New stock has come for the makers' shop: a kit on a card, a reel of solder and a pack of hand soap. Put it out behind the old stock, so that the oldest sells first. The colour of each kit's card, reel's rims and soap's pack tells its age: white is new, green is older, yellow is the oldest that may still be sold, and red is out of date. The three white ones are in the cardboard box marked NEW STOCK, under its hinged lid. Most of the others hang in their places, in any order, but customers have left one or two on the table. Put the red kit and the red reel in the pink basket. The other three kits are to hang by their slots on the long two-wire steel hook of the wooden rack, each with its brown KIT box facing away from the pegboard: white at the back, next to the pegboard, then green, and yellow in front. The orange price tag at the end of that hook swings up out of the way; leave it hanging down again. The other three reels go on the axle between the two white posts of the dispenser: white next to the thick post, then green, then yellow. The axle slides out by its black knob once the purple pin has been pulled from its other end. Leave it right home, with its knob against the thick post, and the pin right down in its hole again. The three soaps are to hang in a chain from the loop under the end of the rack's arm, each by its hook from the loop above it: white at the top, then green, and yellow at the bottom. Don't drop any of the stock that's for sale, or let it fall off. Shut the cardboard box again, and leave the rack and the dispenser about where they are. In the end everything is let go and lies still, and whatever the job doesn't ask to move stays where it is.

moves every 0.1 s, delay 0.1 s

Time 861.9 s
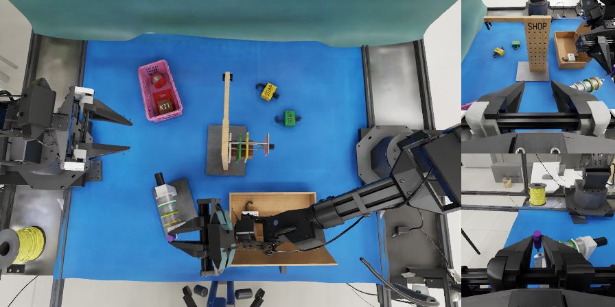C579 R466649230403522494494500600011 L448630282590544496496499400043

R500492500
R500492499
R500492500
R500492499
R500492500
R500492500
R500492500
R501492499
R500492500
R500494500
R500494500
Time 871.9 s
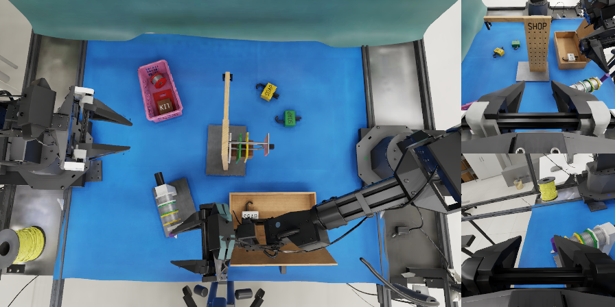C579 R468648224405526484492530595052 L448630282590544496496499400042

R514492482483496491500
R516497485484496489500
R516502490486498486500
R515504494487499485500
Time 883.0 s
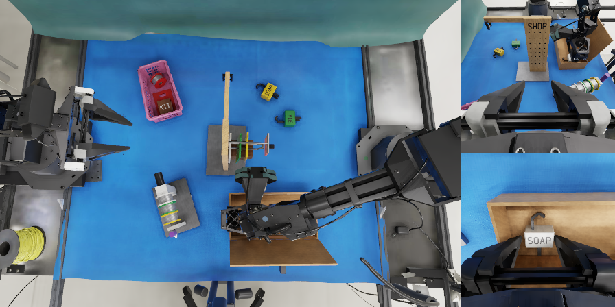C579 R511687240499600503600502500052 L448630282590544496496499400042

R503503501
R503502501
R503502501
R503502501
R503502501
R502501501
R503502501
R502502501
R503502502
R502501500
R502501501
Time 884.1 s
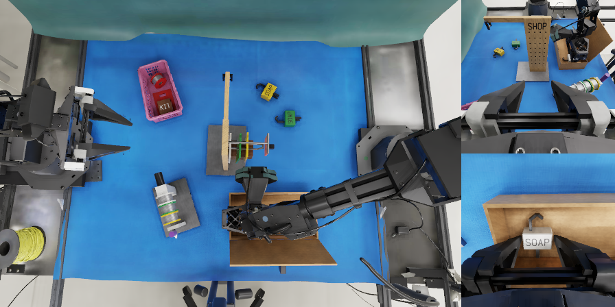C579 R511688240499600503600501500052 L448630282590544496496499400042

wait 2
R501500501500500500492
R501500500500500500492
R501500501500500500484
R501500500500500500484
R500499500500500500484
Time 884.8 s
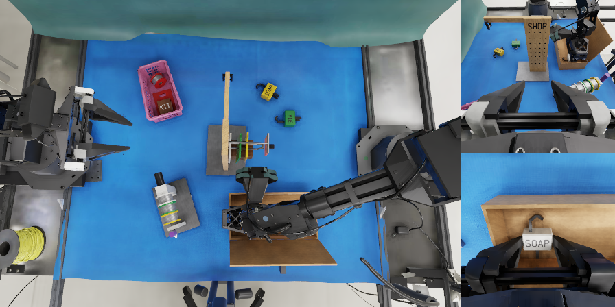C579 R511688240499600504600501500044 L448630282590544496496499400042

R501499500500500500492
R501499500500500500492
R500499500500500500492
R500499501
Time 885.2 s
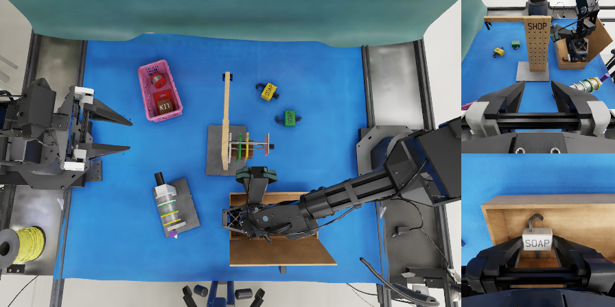C579 R511688240499600504600501500044 L448630282590544496496499400042

R500499500
R500499501
R501485499
R501471499
R498456499500499503490
R493446497500498507490
R489445496502494512490
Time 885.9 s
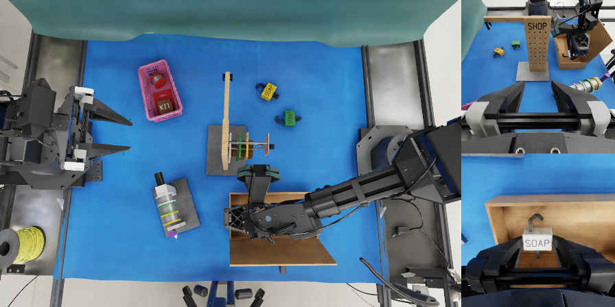C579 R512679241500600505600500500044 L448630282590544496496499400042

R487447496504490517490
R484449498505489520490
R484451500505488521490
R484454505504488520490
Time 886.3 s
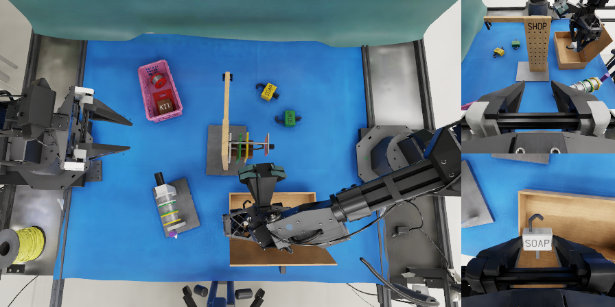C579 R508664241480597510597519512044 L448630282590544496496499400042

R484455508504487520490
R482455512504486520490
R481456515504486519490
R480458518503485519490
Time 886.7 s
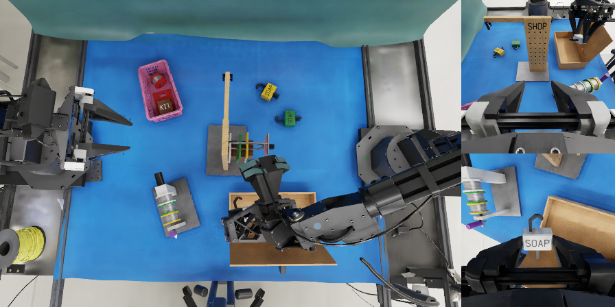C579 R502651243457590509588539529044 L448630282590544496496499400042

R480459522503486518490
R481460522503485518490
R484462521503485518490
R488464518503485518490
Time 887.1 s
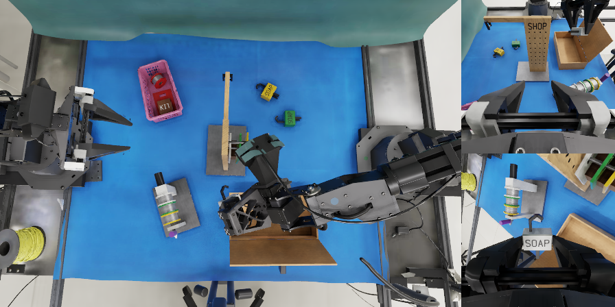C579 R496640250440580503571553546044 L448630282590544496496499400042

R490464516503486518490
R493465513504486519490
R494467512504487519490
R497467511504489520490
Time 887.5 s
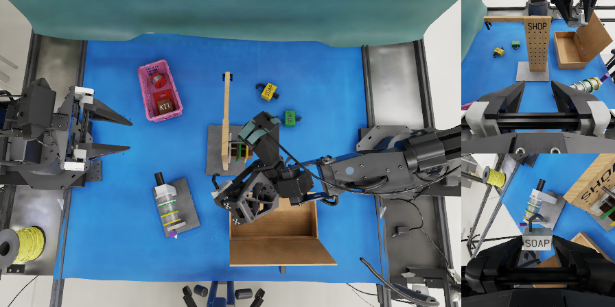C579 R494630255425566494550562561044 L448630282590544496496499400042

R499469512505490521490
R502470514506493521490
R504472517507495522490
R507475523509497521490
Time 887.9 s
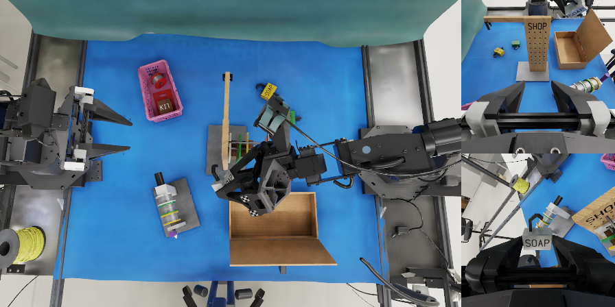C579 R495622259413548490528566570044 L448630282590544496496499400042

R508478527510499521490
R509482534512502521490
R511486538513503520490
R512492541515504518490
